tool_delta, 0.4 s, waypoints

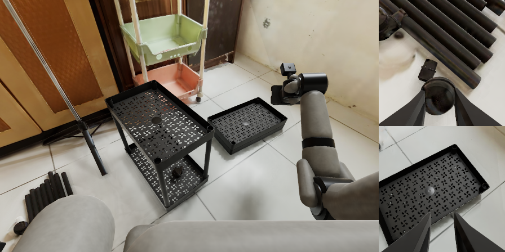R 339 451 594, 3 71 71, 100 0 -4, 26. L -530 709 98, 12 79 60, 98 -1 -18, 30. Base. Camera 741, 0 71 70, 100 0 0

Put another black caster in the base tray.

R500500500500500500501 L515498493500501502470
